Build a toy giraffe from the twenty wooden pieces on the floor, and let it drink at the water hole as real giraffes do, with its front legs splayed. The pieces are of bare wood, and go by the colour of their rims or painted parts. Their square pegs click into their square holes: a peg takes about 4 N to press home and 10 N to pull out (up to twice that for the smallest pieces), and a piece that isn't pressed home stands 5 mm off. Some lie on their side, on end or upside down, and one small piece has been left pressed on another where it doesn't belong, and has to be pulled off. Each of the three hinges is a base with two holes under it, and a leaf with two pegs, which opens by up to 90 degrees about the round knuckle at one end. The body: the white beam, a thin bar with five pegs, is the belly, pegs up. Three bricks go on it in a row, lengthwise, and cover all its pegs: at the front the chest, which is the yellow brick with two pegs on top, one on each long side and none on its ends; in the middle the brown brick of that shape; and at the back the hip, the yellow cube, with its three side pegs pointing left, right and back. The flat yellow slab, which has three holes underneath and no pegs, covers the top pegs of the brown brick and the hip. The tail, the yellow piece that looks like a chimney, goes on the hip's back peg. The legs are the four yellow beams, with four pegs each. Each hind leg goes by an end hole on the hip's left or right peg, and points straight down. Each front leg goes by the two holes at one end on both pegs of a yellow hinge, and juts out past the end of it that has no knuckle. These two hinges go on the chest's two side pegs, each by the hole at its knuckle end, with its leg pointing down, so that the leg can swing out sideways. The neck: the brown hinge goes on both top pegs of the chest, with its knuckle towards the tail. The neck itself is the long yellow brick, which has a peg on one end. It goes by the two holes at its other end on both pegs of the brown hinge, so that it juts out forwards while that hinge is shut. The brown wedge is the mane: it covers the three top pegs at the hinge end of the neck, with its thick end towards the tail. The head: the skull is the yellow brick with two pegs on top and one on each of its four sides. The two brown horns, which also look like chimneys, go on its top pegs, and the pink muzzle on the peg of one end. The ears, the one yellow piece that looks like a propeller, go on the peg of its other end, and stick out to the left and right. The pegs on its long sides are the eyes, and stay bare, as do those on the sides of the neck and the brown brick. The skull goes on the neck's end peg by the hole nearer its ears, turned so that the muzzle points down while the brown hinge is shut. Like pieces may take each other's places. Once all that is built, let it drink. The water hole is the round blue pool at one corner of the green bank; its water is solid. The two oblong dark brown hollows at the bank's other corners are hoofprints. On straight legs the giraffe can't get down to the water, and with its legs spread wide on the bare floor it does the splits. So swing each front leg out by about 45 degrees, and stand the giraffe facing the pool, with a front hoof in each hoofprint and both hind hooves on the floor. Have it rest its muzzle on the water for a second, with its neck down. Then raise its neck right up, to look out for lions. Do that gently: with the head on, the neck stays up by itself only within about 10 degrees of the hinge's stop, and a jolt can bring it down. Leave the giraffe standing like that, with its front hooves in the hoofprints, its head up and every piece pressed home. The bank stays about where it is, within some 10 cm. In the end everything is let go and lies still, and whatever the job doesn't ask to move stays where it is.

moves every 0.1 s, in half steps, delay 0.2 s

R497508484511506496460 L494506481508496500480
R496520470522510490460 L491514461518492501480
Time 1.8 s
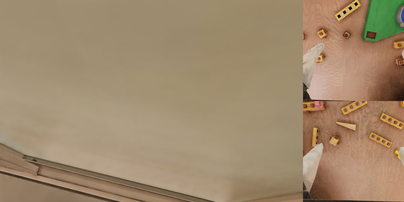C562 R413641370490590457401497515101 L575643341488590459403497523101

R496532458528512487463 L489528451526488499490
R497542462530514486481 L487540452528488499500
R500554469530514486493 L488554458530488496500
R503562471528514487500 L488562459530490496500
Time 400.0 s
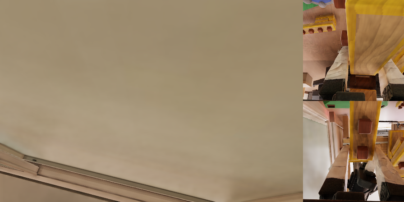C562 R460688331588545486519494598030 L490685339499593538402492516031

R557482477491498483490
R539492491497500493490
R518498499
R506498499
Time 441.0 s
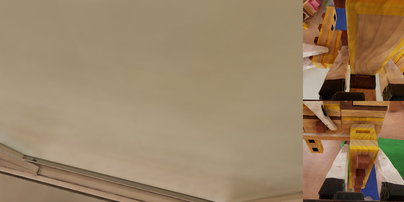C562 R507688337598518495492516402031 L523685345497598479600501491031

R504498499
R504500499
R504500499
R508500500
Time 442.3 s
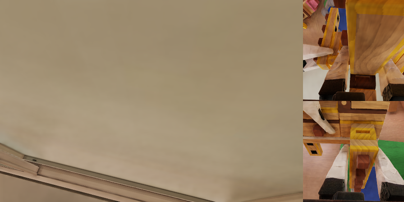C562 R510688337598517495492516402031 L523685345498598479600500491031

R511490496 L476496502501502508490
R512490498 L478496504501500508490
R512490498 L478496504501500508490
R512490498 L478496504502502510490
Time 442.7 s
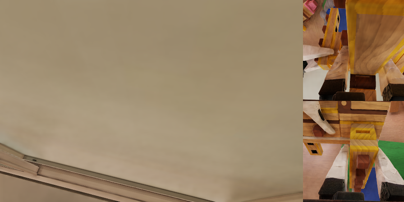C562 R510689337598517495492517402031 L524685345499598479600499490031

R506492497 L484496501501500508490
R499492496498502498490 L488496500501500506490
R495494495498502500490 L492496500
R491496496 L498498498501500504490
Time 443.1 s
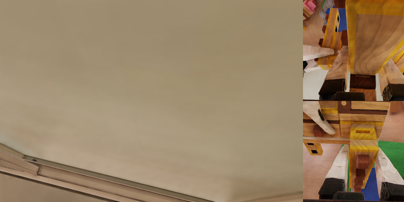C562 R510689337598517495492516402031 L524685345499598479600499490031

R487500498498502502490 L502498498
R485502497499502504490 L505500495500500500490
R487502498 L503500495
R491500498 L504500497
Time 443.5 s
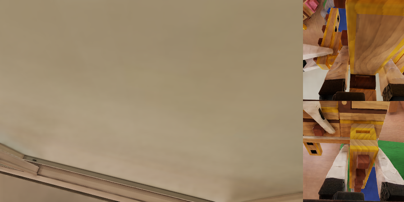C562 R509689337598517494491516402031 L523685345498598479600500491031

R494500499 L504500497
R496500499 L504500497
R496500499 L504500497
R496500499 L504500497
R496500499 L504500497
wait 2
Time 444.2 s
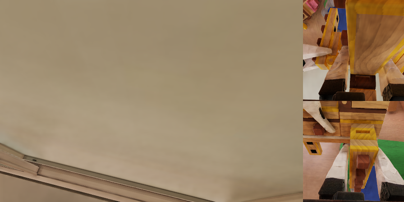C562 R509688337598518494491516402031 L523685345497598479600501491031

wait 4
R493498503 L498500500
R487498505
R485500505498498498490
R496498503
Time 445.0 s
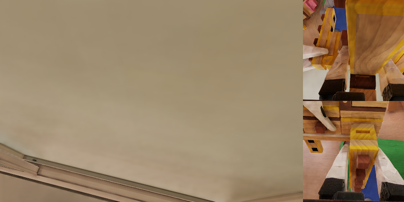C562 R508688337598518494491516402031 L524685345498598479600500490031

R507498503502500500490
R509500504
R511500504
R511500502
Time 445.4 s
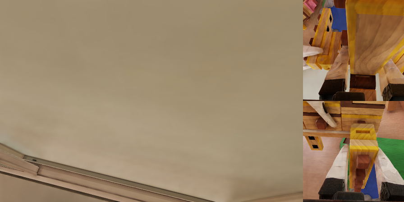C562 R506689337598518494491515402031 L524685345498598479600500490031

R510500500
R508500500
R508500500
R506500501
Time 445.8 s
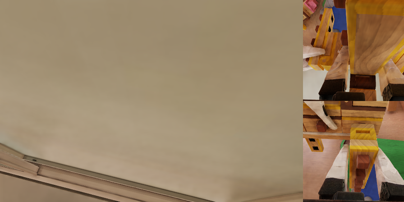C562 R507688337598518494491515402031 L524685345498598479600500490031

R506500501
R504502501
R504502499
hold
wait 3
